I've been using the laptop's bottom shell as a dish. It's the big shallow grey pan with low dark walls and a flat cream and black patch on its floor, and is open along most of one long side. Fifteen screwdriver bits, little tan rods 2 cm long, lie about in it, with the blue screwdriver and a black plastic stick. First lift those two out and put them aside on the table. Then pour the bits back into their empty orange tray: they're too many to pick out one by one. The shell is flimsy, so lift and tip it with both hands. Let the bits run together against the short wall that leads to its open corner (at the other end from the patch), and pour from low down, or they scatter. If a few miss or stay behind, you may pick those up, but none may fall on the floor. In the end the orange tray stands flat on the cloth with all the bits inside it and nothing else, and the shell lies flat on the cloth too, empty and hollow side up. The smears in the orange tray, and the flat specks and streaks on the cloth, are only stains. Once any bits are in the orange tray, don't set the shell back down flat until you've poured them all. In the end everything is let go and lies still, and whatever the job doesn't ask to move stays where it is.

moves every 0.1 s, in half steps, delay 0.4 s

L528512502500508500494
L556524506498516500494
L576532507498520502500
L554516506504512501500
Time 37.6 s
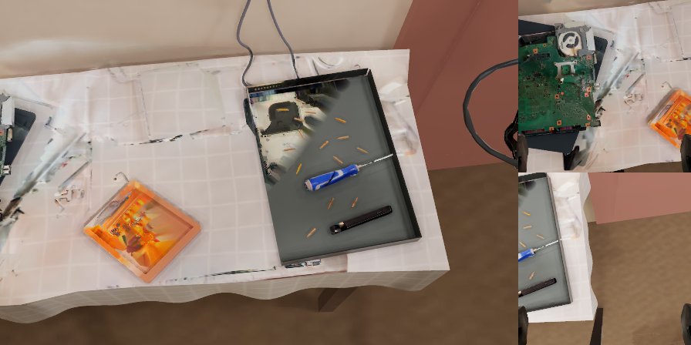C568 R588645320499589546600500501098 L409644315498588547600501503098

L550512505506510501495
L554512508508512502495
L572520510505518503500
L554514508504512501500
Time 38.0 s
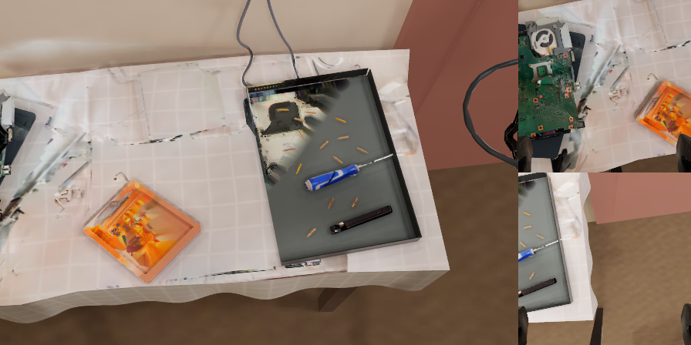C568 R588645320499589546600500501098 L418649316503590544600500492093

L551514511504510501494
L555516512504510501494
L571528512502516502500
L553522510502512500500
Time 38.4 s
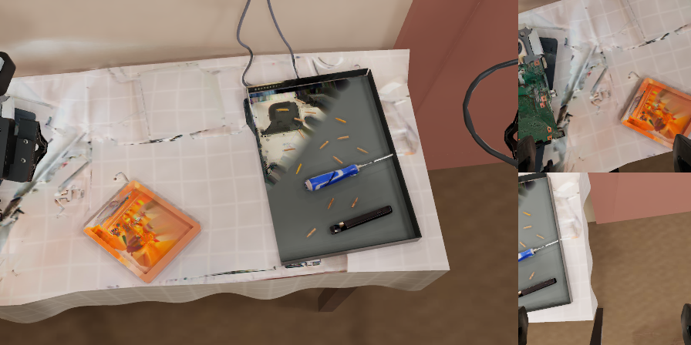C568 R588645320499589546600500501098 L429653316508590543598501481088

L550524515502510500494
L556526517502512500494
L574532517502518502500
L556526515500514502500
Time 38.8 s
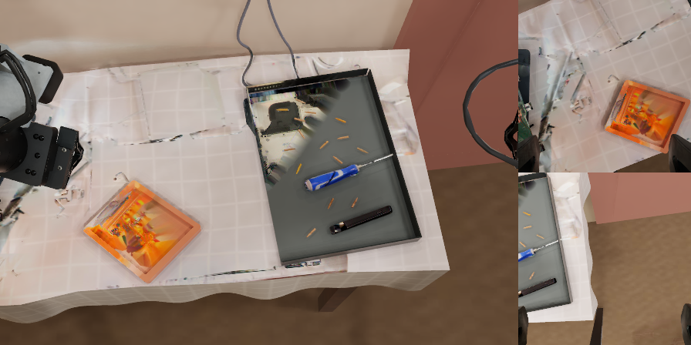C568 R588645320499589546600500501098 L440657317512590543596501471083

L554526516502512500494
L558526515502512500494
L575532515502518502500
L559526513500514502500
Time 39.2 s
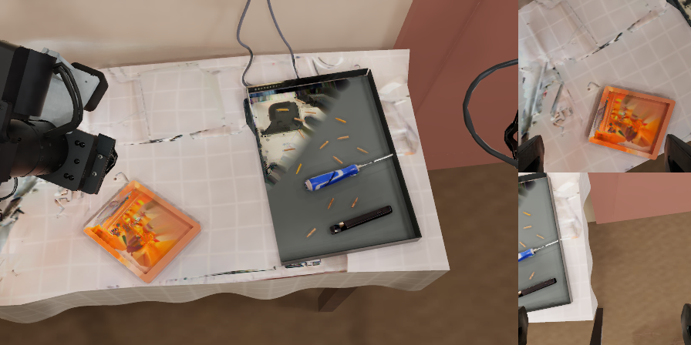C568 R588645320499589546600500501098 L450661318516590541592501462078

L556528517500512500494
L558526515502514500494
L575532515500518500500
L561526512500514500500
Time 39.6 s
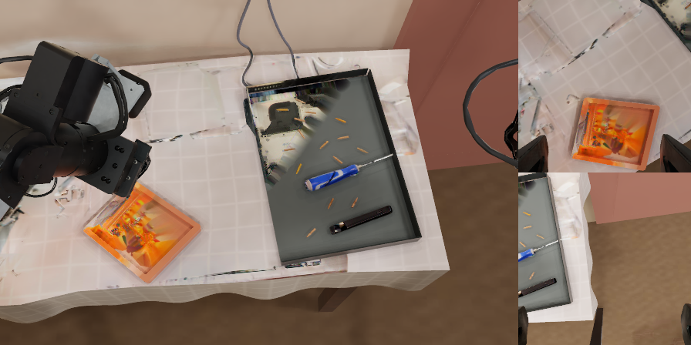C568 R588645320499589546600500501098 L461666319519590538588501453072

L561526514500514500494
L566520517502516498494
L580524516502522498500
L566514517502518498500
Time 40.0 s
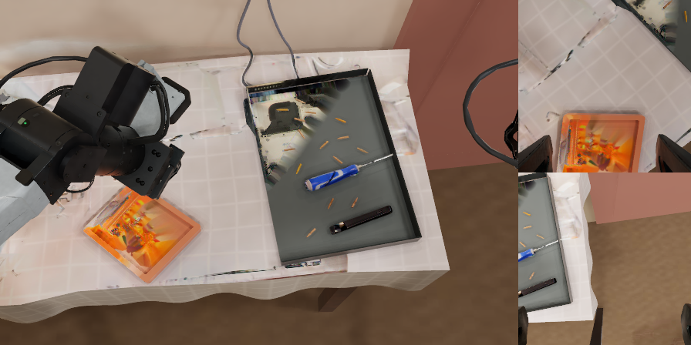C568 R588645320499589546600500501098 L470671320522591535583501445067

L567508519505518497494
L573506521505520495494
L590512520505524495500
L573510514503520497500
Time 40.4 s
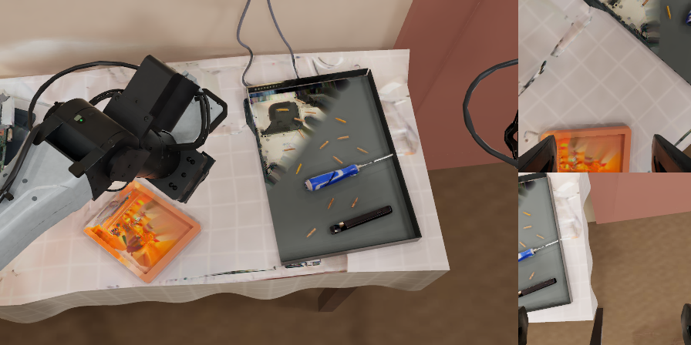C568 R588645320499589546600500501098 L480678321523592531579502438061

L571512514503522497494
L575510515503522497494
L589516516503526495500
L574514510501522496500
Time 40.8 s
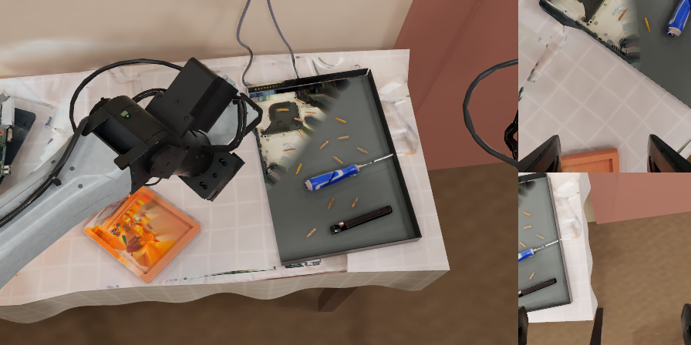C568 R588645320499589546600500501098 L490682323525592529572502431056

L572518510499522496494
L575514513501522496494
L589518514501526496500
L570518506498522498500
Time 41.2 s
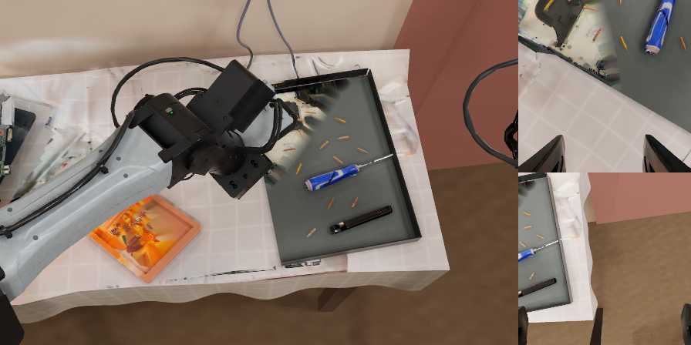C568 R588645320499589546600500501098 L501686324528592526565502424051

L567524505498522498495
L566528507498524498495
L575532511498524498500
L563530504498522500500
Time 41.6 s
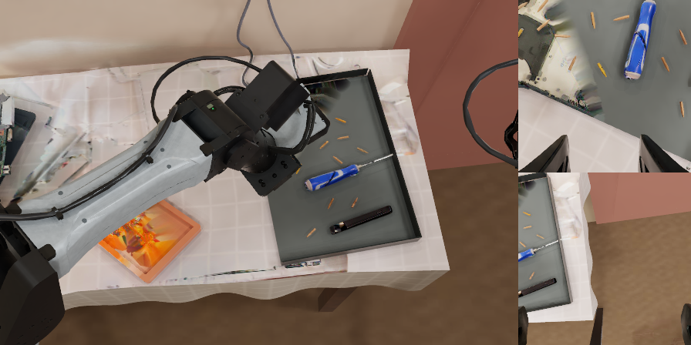C568 R588645320499589546600500501098 L512690326531592523557501418045

L548534498496518499500
L531532499498516500500
L528530504498512500500
L528528504498512498500
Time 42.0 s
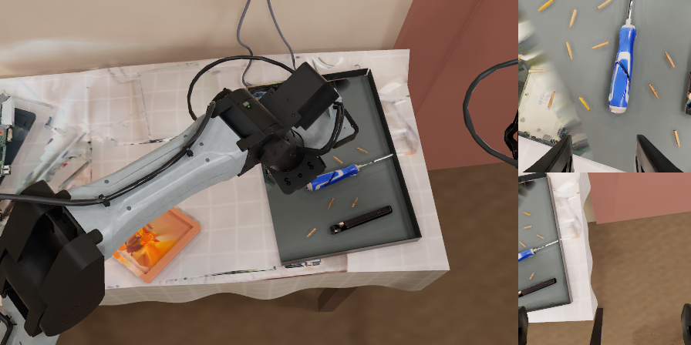C568 R588645320499589546600500501098 L522695328533592520549501413041

L530524505498510498500
L526516502499510496500
L526512504501510496500
L524512503501508496500
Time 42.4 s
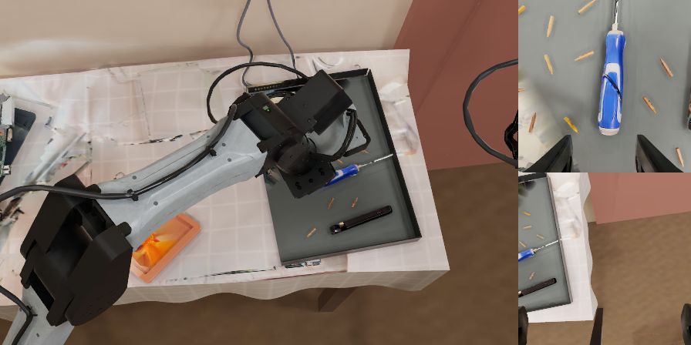C568 R588645320499589546600500501098 L526701328533593517544500410041

L524514503501508496500
L524516503499508496500
L522510501498508498500
L518504500498506498500
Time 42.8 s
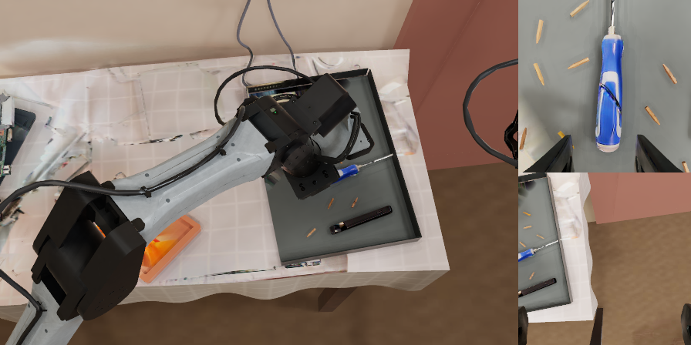C568 R588645320499589546600500501098 L528705329533593516542500409041

L515500499498506498500
L511500496
L511500496
L511500498
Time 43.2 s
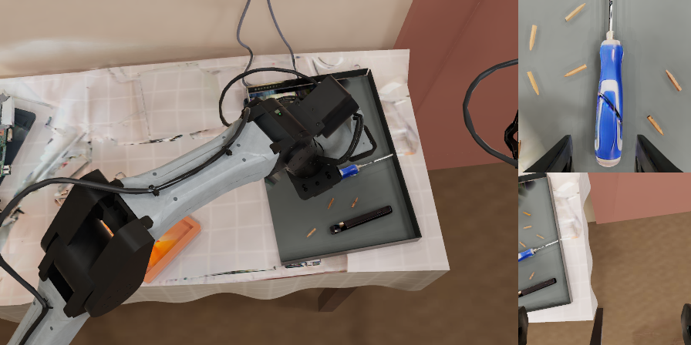C568 R588645320499589546600500501098 L529707330534593515540500409041

L509502496
L509504496
L507506495
L507504495
L507504495
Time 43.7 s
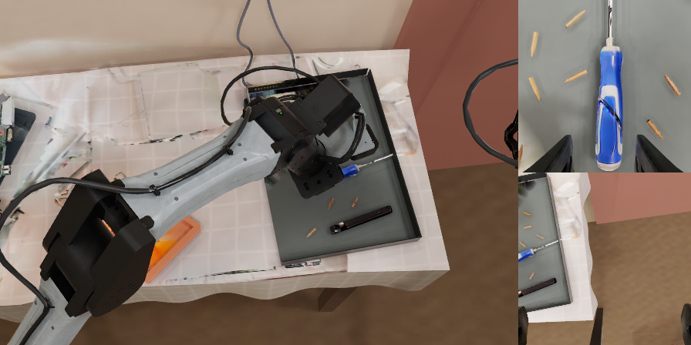C568 R588645320499589546600500501098 L530706330535593516540500408041

L507504495
L507504495
L507504495
L507504495
L507504495
L505504495
L503504495
L501502496
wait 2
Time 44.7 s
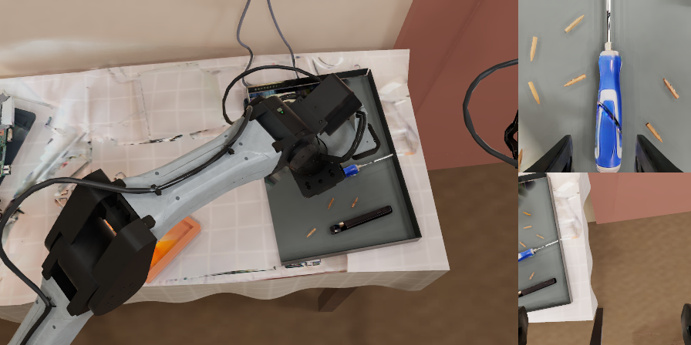C568 R588645320499589546600500501098 L531706330535592515539500408041

hold
hold
L506512501502502500500
L512522503502504500500
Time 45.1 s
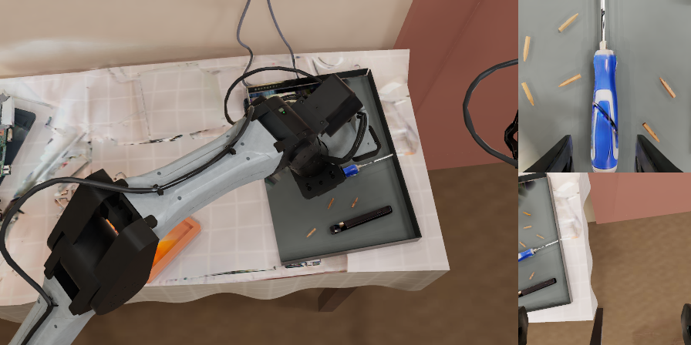C568 R588645320499589546600500501098 L531707329535593513538499407041

L514528503500506498500
L515524505
L515516507
L516510510
L516510510
L516512510
L515512507
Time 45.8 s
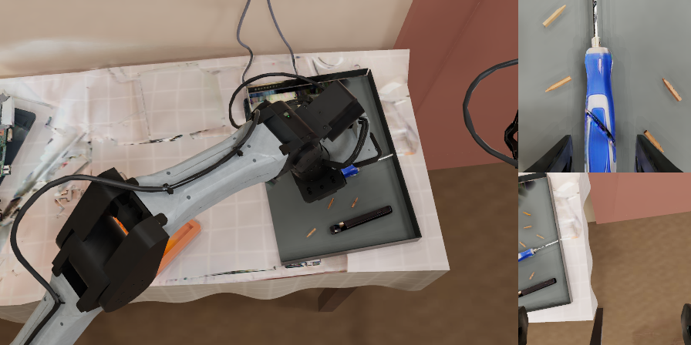C568 R588645320499589546600500501098 L532712329534593511536498407041

L511506507
L509498506
L509496506
L507496506
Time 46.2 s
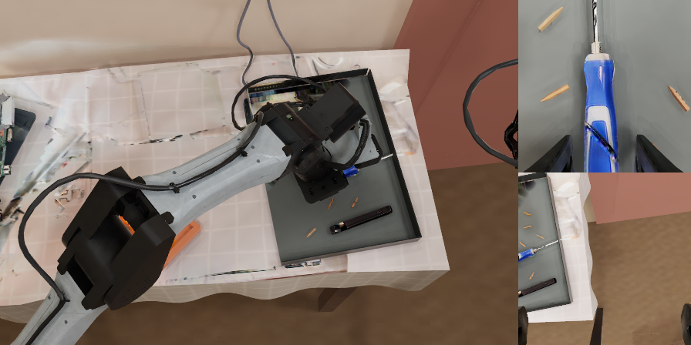C568 R588645320499589546600500501098 L533714330535593511535498406041

L507496506
L507496506
L507496504
L507496506
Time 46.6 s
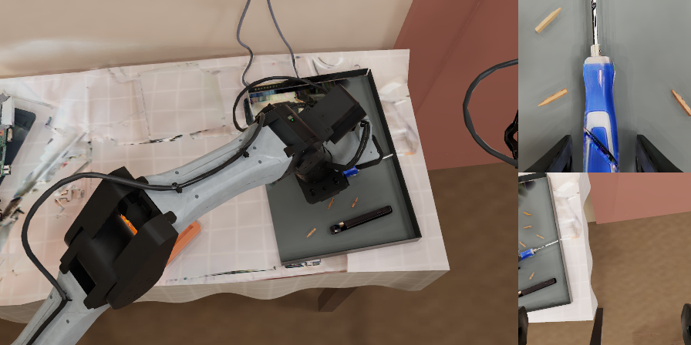C568 R588645320499589546600500501098 L533715330535593512535498406041

L507496506
L507496504
L507496506
L507496504
L507496506
L507496506
L507498506
L507498504
L507498504
L505498503
L505498503
L505498505
L505498505
L505498503
L505498505
L505498503
L505498503
L505498505502498498460
L505498503502500498460
L505498503502500498482
L505498505502498498482
L503498505502498498482
L492484500
L480472496
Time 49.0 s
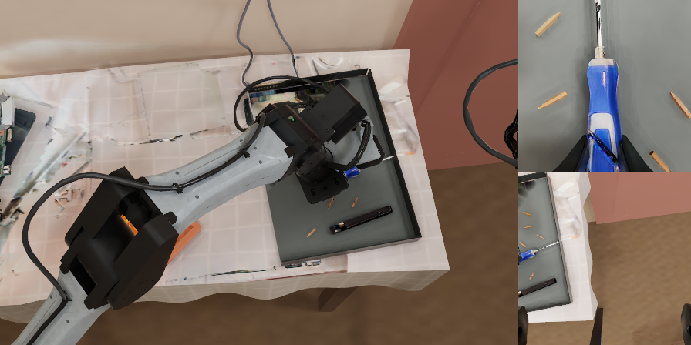C568 R588645320499589546600500501098 L534715330535593512535498406019

L479442495
L477414493
L482412496
R484520498495514503493 L481390504505498495490
R466542496490526506493 L473374510508496494490
R468540495490526506495 L475388509508496494490
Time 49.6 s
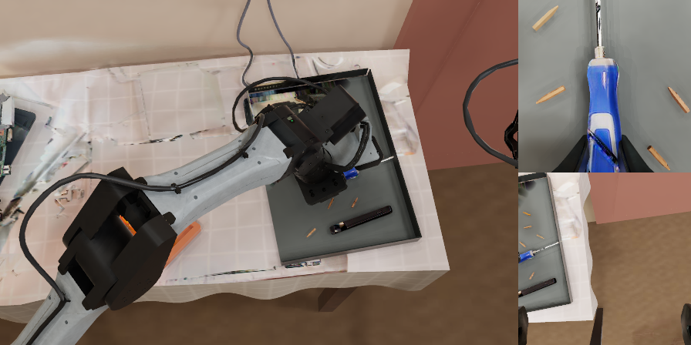C568 R588645320499589546600500501098 L533714329534593511535498406019

R475534494492532506491 L451410520508492494490
R482526498495536505492 L426436527506488493490
R474532496495536505500 L408456528505486495490
R471538493492538506492 L402466533505484495490
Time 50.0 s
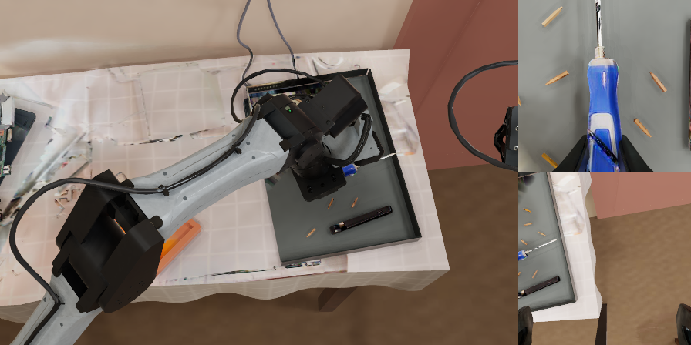C568 R584650319499591542600502497092 L531706328533594510535498406019

R473538494492540506492 L412466538508486494490
R475536494493540505495 L420464535510488492490
R474538496493540505492 L421464533510488490490
R474542496491540504492 L417466533510488490490
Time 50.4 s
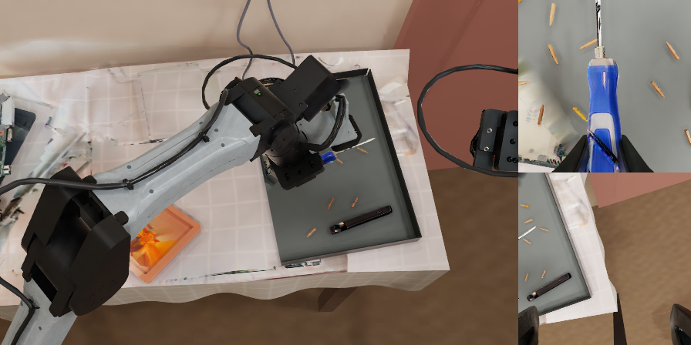C568 R579656319502593536599504484083 L520701330532594511540497408019

R474546498488542506495 L416466535510488490490
R474548498488542506491 L416466537510488492490
R472548498488542506492 L416468535510488492490
R472548496489540504500 L415470530510488494490
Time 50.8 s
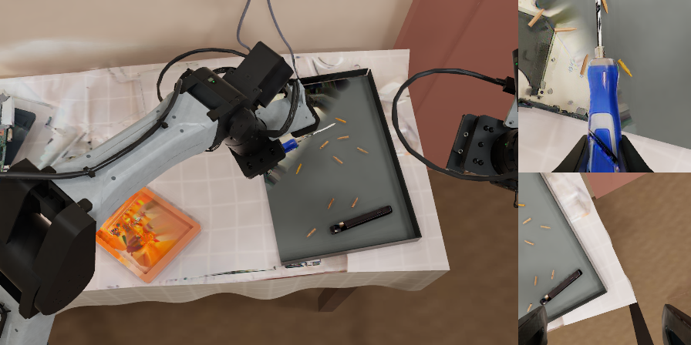C568 R573662317504595531595506469072 L506701335530594513547497412019

R472548496489540504492 L414472526510488494490
R472550496487540503492 L414472528510488494490
R473548494487538503495 L414472528510488494490
R471548493487538503491 L414474528510488494490
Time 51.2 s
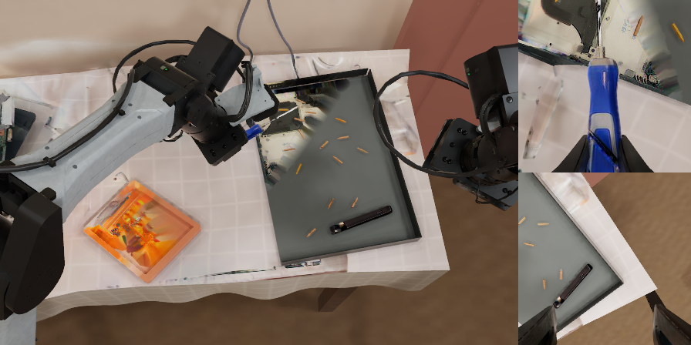C568 R568669317505597524588507452062 L492701340530594516554497416019

R471548491487538503492 L414476526510488494490
R469550491487538503500 L415476524509490496490
R468550489487538505492 L415478524509490496490
R466552488485538505492 L415480524509490496490
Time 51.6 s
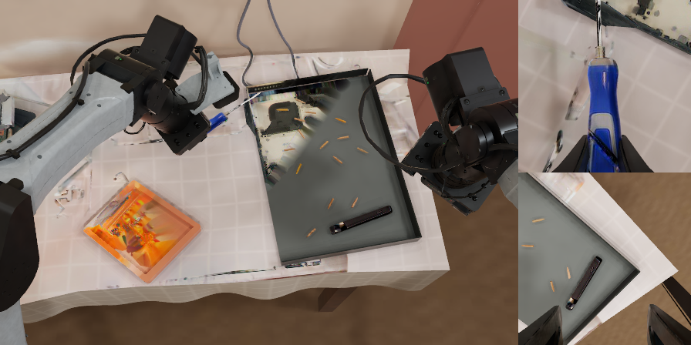C568 R562676316505598518578507438053 L478701345529594518560497420019

R466550486484536507495 L416482520509490496490
R462562487484540507493 L435508516509492496490
R461570483482540506493 L455528510509496496490
R467564484484536507500 L474534505509498498490
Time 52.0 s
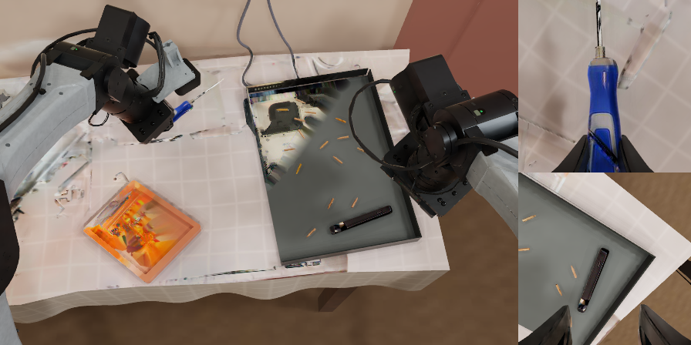C568 R557683316506599512567505426042 L464702350528594521566497425019

R474558488487530505500 L488530506509500498490
R482550490491524504500 L496526507507500497490
R486546489491518502500 L495526505507498497490
R489542487490514500500 L494530501
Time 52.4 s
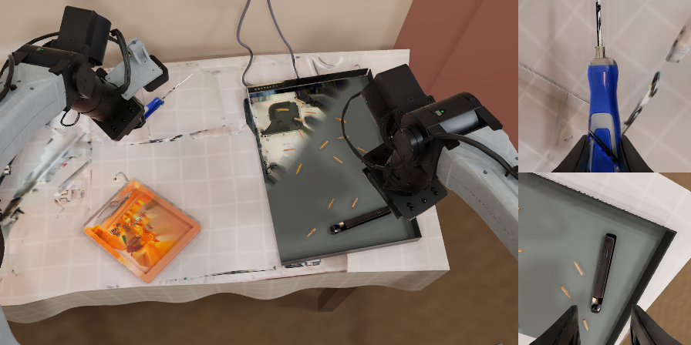C568 R551692315503600505553503415034 L453706352527594523570498428019

R492536488490510500500 L494528499
R494532488492508500500 L494524501
R495530485490506498500 L494520501
R498528483490506498500 L493520496
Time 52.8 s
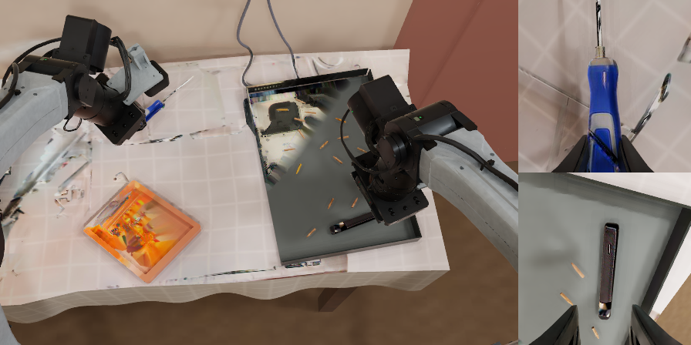C568 R549699315501600502543502410034 L453709353527593525569499428019

R498528483490506498500 L493522494
R498526481490506498500 L493522494
R500520484490504498500 L493518494
R502516484491502496500 L493512496
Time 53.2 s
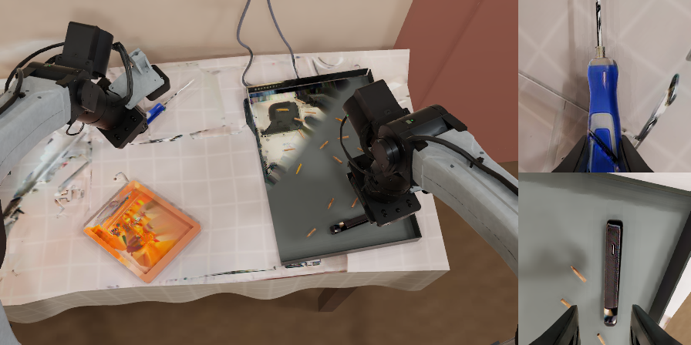C568 R547703315499600501539502408034 L453712353527593526569500428019

R502512482491502496500 L493508496
R504512480491502496500 L493508494
R504510480491500496500 L493508494
R504510480491500496500 L493508494
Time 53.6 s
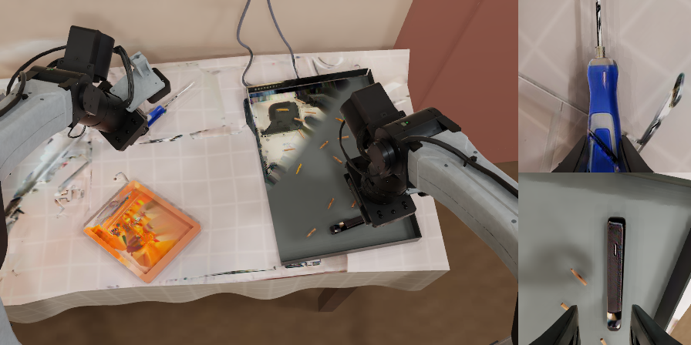C568 R546705316498600501537502407034 L453714353527592526569500428019

R505510479491500494500 L493508494
R505510479491500494500 L493508494
R506510481491500494500 L493506494
R506510481491500494500 L493504496
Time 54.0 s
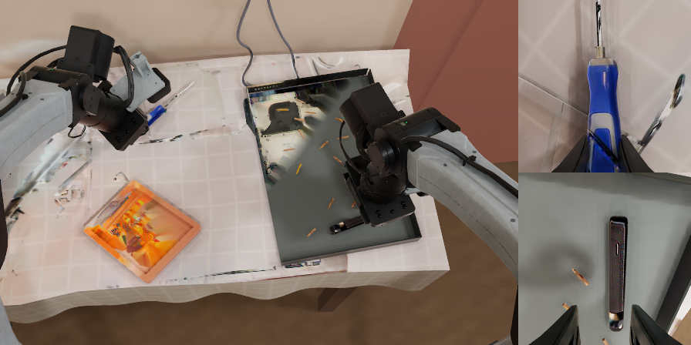C568 R546705316498600501536502407034 L453714353528592527569500428019

R506510481491500494500 L493504496
R508510481491500494500 L493504496
R508510481491500494500 L495504497
R508510481491500494500 L495504497
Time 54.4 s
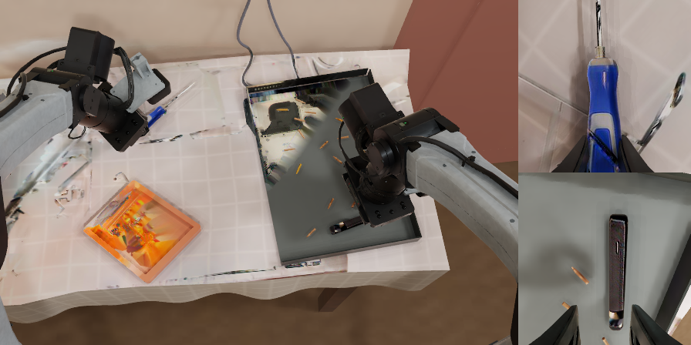C568 R546705316498600501536502407034 L453714353528592526569500428019

R508510481491500494500 L495504497
R508510481491500494500 L497502497
R508510481491500494500 L497502497
R506508483491500496500 L497502497
R505504487495500497500
R504502493
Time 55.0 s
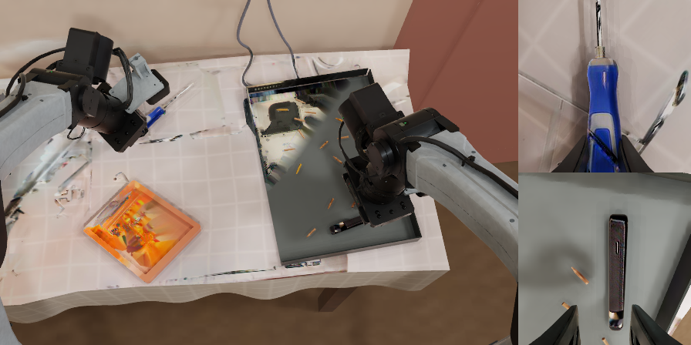C568 R546705316498600501536502407034 L453715353528592526569500428019

R503500495 L497500497
R503498497 L497502497
R502498498
R502496498
